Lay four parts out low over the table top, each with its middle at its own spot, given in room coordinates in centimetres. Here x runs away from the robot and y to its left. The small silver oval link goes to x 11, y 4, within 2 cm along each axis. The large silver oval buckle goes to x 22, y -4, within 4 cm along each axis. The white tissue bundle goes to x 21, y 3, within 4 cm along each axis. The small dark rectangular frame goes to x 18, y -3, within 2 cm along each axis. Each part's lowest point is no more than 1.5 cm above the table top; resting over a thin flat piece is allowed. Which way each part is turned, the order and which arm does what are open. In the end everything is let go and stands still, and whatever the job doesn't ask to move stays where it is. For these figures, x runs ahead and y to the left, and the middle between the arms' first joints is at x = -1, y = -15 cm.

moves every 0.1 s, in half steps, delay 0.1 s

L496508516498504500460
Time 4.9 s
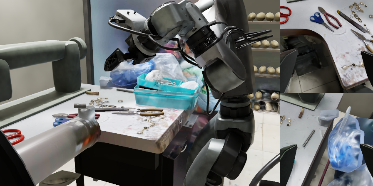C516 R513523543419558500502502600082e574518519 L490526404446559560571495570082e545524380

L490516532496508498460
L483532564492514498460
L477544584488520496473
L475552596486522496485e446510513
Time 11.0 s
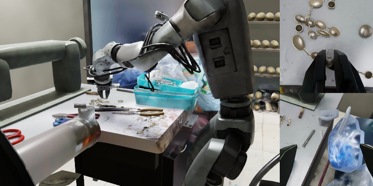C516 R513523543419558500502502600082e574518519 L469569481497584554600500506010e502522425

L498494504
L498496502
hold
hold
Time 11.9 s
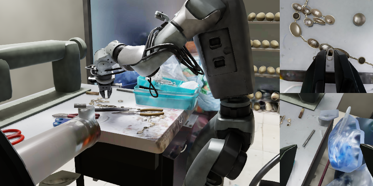C516 R513523543419558500502502600082e574518519 L473567473497584554600499507010e504524416

L569468421
L567476419
L565480415
L563484413
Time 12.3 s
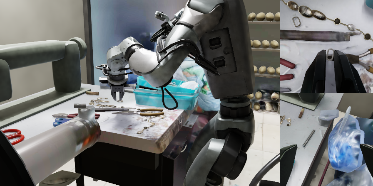C516 R513523543419558500502502600082e574518519 L484564459497585553600499506010e510526401

L563484413502500502491
L559486415
L557488413
L553496413502502506491
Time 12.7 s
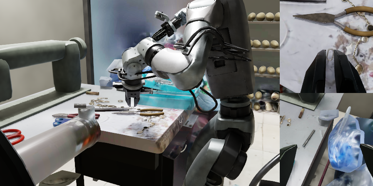C516 R513523543419558500502502600082e574518519 L498564439499585553600497507009e526522383

L549498413502502508491
L543510417500502508491
L541522418500502508491
L523540444498502506491
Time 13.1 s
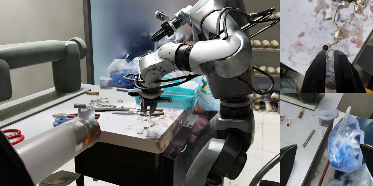C516 R513523543419558500502502600082e574518519 L508565424498584554600497507009e544515375

L512550466
L510548484
L514542486
L514530488496498496491
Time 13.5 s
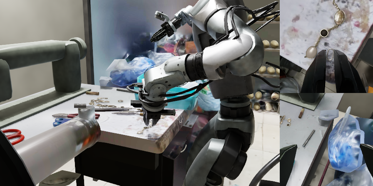C516 R513523543419558500502502600082e574518519 L509571420496584555600501506009e549514375

L514524488496498496491
L514516488496498496491
L512512488496498496491
L512508488496498496491
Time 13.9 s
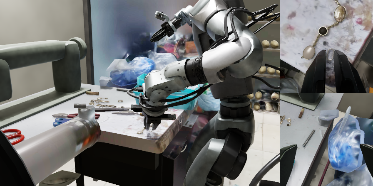C516 R513523543419558500502502600082e574518519 L509574420496584555600501506009e549515375

L512508488496498496491
L512508490
L512508488496498496491
L510508490
L508506494
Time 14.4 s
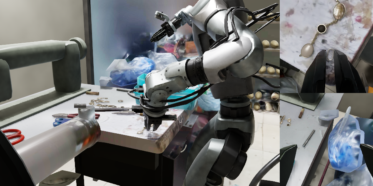C516 R513523543419558500502502600082e574518519 L510574419496584554600500506009e549515375

L504502498
hold
hold
hold
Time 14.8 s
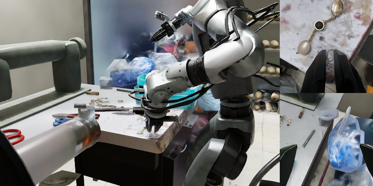C516 R513523543419558500502502600082e574518519 L511575419497585553600499507009e550515375

hold
L500500500500500500514
L500500500500500500511
L500500500500500500508
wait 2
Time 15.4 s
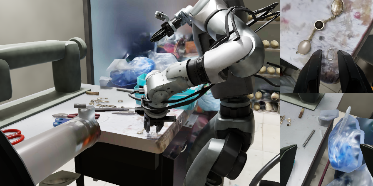C516 R513523543419558500502502600082e574518519 L511575419497585553600499507019e550515375

hold
L500488500
L500476500
L492456508
L486440518500498500500
L472446536496494500500
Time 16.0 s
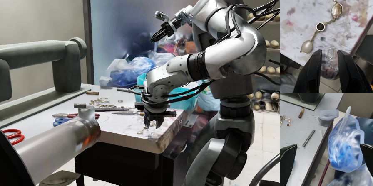C516 R513523543419558500502502600082e574518519 L510570419496585552600500507019e549514375

L459458548492492498500
L453474559490490496500
L459486558488488492500
L461498558486486488500
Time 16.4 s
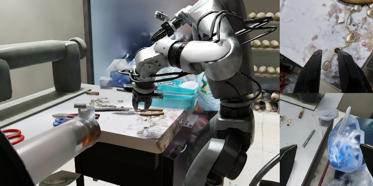C516 R513523543419558500502502600082e574518519 L501562429493586550599503510019e537517377

L461504556484486488500
L457510558482486488500
L453516557480484488500
L449520559480484488500
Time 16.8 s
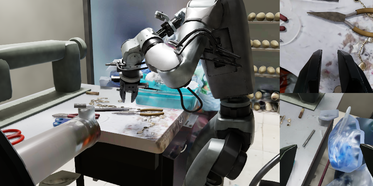C516 R513523543419558500502502600082e574518519 L493560440492589545599501516019e519523387

L443520559478484490500
L439522559478484494500
L439520561480484494500
L443524561484486494500
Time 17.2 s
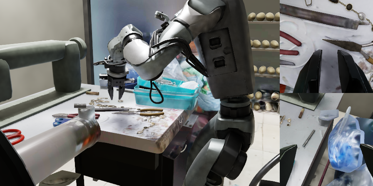C516 R513523543419558500502502600082e574518519 L481562455492593535597499525019e504522407

L437524557486486496500
L441522547488488500500
L444516539488490502500
L458508526492494504500
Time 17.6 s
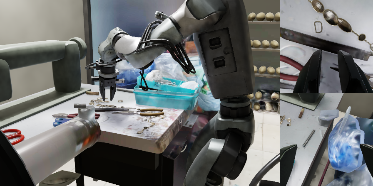C516 R513523543419558500502502600082e574518519 L473567465494596527595497531019e500519422

L464502518496494504500
L476494510
L480486510
L484484508500502506500
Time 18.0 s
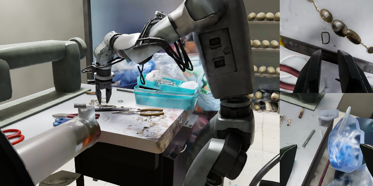C516 R513523543419558500502502600082e574518519 L470570468494597523594497534019e499516429

L486482510502502506500
L486482510502502506500
L488482512502500506500
L490486508
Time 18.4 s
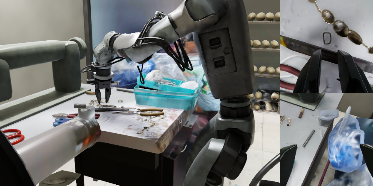C516 R513523543419558500502502600082e574518519 L469569468493597523594498534019e499516429

L494492504
L496496500
L496498500
hold
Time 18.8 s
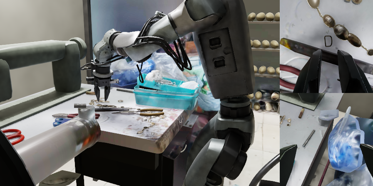C516 R513523543419558500502502600082e574518519 L469568469492597524594499534019e499515429

hold
hold
hold
L498510506
L496520510500496500500
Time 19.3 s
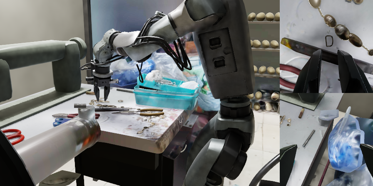C516 R513523543419558500502502600082e574518519 L468568469492597524594500534019e499515430

L494528512
L492528504
L494528498
L496518496
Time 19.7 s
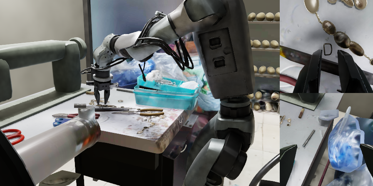C516 R513523543419558500502502600082e574518519 L468572471492597524594499535019e500516433

L500516498
L502516496
L502516496
L502514494
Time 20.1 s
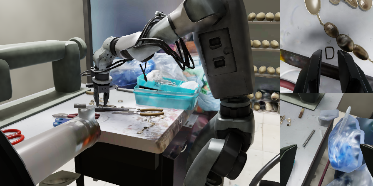C516 R513523543419558500502502600082e574518519 L467574471491597524593500536019e501516434

L502510496498498500481
L502508496500498500481
L504506496500500498492
L504506496498500498494
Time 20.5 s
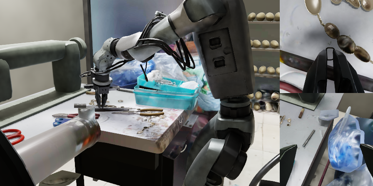C516 R513523543419558500502502600082e574518519 L467575471491597524593500536007e501516434

L504506494498500498494
L502506494498500498494
L508494492
L510482490
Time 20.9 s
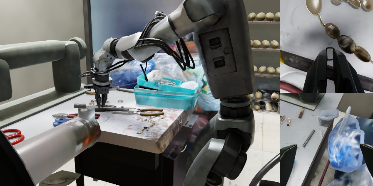C516 R513523543419558500502502600082e574518519 L467575471491597524593500536007e501516434

L516472492
L514466502
L514464502
L512464502
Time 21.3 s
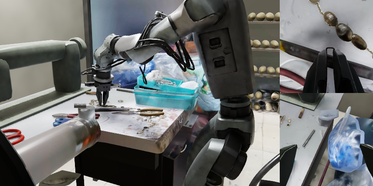C516 R513523543419558500502502600082e574518519 L469572468491597522593500536007e500517430

L508474504
L506486506
L502492506
L500494506
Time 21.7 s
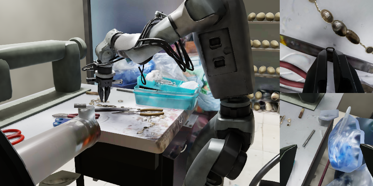C516 R513523543419558500502502600082e574518519 L470568468492597522593500536007e500517429

L500494506
L500494506
L500496504
L498496504
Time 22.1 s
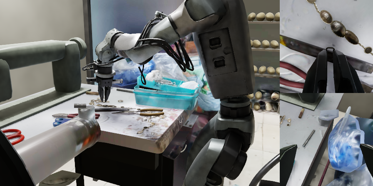C516 R513523543419558500502502600082e574518519 L470568468492597523593499536007e500517429

hold
hold
hold
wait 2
L514492488500504502494
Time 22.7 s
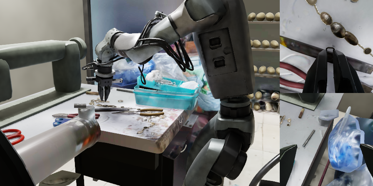C516 R513523543419558500502502600082e574518519 L470568468492597524593499536007e500517428

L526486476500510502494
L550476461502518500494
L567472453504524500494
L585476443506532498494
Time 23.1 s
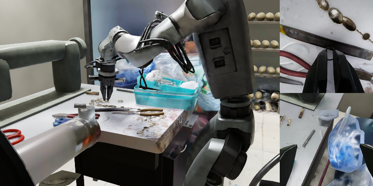C516 R513523543419558500502502600082e574518519 L474565462491597523595501531007e500518420

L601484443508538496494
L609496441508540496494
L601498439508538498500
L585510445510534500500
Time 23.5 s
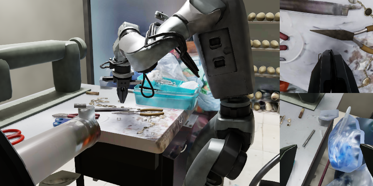C516 R513523543419558500502502600082e574518519 L490564449498597526599499512000e502517403

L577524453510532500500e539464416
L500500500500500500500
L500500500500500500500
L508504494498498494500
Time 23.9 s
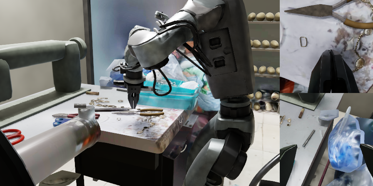C516 R513523543419558500502502600082e574518519 L496565444499596530600501500000e507513391

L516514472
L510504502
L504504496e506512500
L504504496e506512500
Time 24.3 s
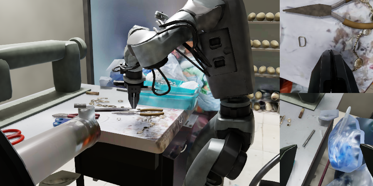C516 R513523543419558500502502600082e574518519 L498566442500596529600500500000e506513392

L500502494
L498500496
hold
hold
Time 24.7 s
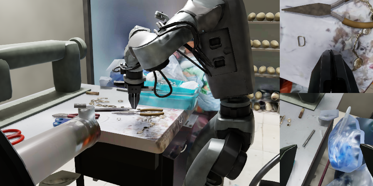C516 R513523543419558500502502600082e574518519 L498566442500596528600500500000e507514392

L490504500498498500523
L480504500498496500523
L458508502496492500516
L446508503496490498500
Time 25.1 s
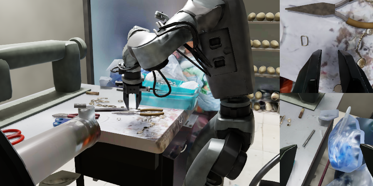C516 R513523543419558500502502600082e574518519 L496566442500596528600500501020e507514392

L448514501494492500500
L460520502496494498500
L476520500
L482516500
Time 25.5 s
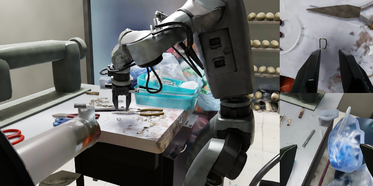C516 R513523543419558500502502600082e574518519 L488568442499597525600499506023e504513395

L492510502
L494504502
L496500504
L496498502
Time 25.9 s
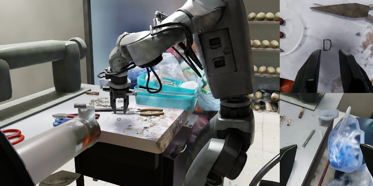C516 R513523543419558500502502600082e574518519 L486570442499597525600499506023e503513396

L496498502
L496498502
hold
hold
hold
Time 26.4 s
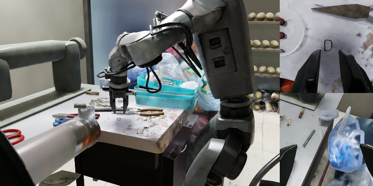C516 R513523543419558500502502600082e574518519 L486570442499597525600499507023e503513396

L498510502
L498518502
L498516502
L500518498
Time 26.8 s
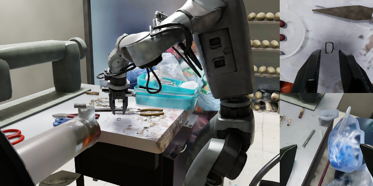C516 R513523543419558500502502600082e574518519 L485571443499597525600499507023e503514396

L502518498
L502520498
L502514498
L502512498
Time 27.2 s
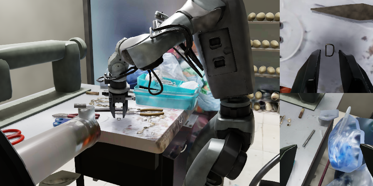C516 R513523543419558500502502600082e574518519 L485574443499597525600499506023e504515397

L502514498
L502512498
L502510498
L502508498500500500477
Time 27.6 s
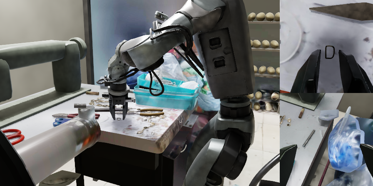C516 R513523543419558500502502600082e574518519 L485575443499597526600499506023e504515397

L502506496498500500477
L510506496498500496490
L512506496498500496494
L512506496498500496494
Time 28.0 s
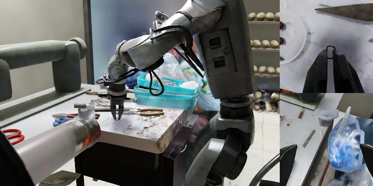C516 R513523543419558500502502600082e574518519 L484575443497597526600502507007e504515397

L510506498498500496494
L510494498
L510482498
L508470500
L496468504
L492476506
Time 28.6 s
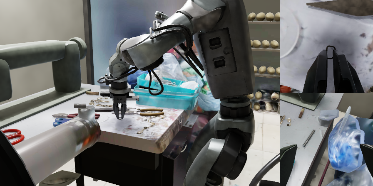C516 R513523543419558500502502600082e574518519 L487574442500597523600498507007e504515397

L494486504
L490490504
L490490504
L490492504
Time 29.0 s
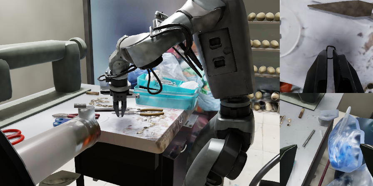C516 R513523543419558500502502600082e574518519 L487572442500597523600498506007e503514397

L490492504
L492492506
L494494504
L498498502
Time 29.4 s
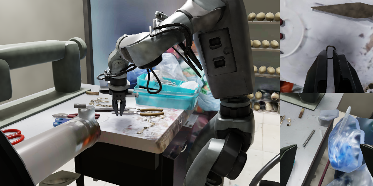C516 R513523543419558500502502600082e574518519 L486571442499597524600499507007e503514396

hold
hold
L512498498500506500494
L522498496500514500494
L546498495500526500494
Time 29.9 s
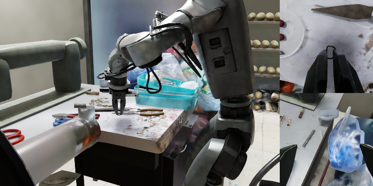C516 R513523543419558500502502600082e574518519 L486571443499597525600500505007e503513396

L564500493500538498494
L572502491500544498494
L570504493500544500494
L550518495500528500494
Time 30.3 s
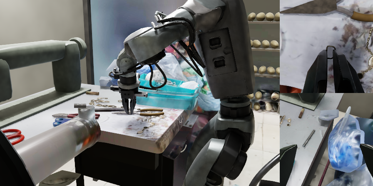C516 R513523543419558500502502600082e574518519 L496570441504597525599500484007e505511392

L528528496500514500494
L510530498
L502524498
L500518496
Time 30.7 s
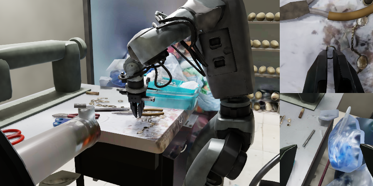C516 R513523543419558500502502600082e574518519 L501573441507597525597499475007e506511392

L500514494
L502512496
L502508496
L502508496
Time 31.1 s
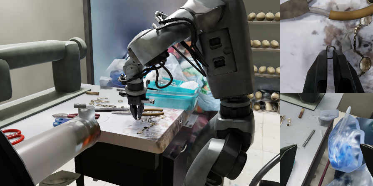C516 R513523543419558500502502600082e574518519 L501574441507597525597500475007e506512392

L502506496
L502506496
L502504496
L500504498
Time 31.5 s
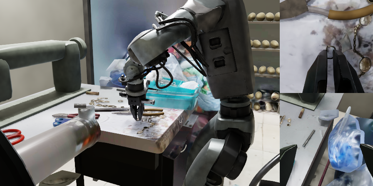C516 R513523543419558500502502600082e574518519 L501575441507597525597499475007e506512392

hold
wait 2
L500500500500500500514
L500500500500500500511
L500500500500500500508
